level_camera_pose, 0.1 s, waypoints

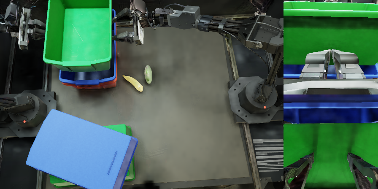R -114 800 516, -97 23 -3, 3 -1 -100, 63. L -337 800 507, 96 26 3, 3 -3 -100, 0. Camera 1061, -1 95 31, 100 1 0
R472700379403523497503499400063 L416700377596526503503497400000

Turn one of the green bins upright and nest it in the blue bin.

R469697375402518493507499400063 L418707377598522499500496400000
